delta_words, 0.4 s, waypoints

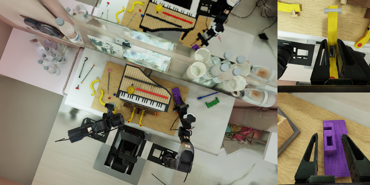R 264 1176 27, -24 34 91, 96 -2 27, 35. L -156 1120 -77, 11 96 24, 99 -8 -14, 13. Camera 1296, 0 100 6, 100 0 0

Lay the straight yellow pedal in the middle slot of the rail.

R right 0 tipaway 0 open 1 L right 127 down 32 near 14 tipaway 16 cw 7 tipleft 1 close 13
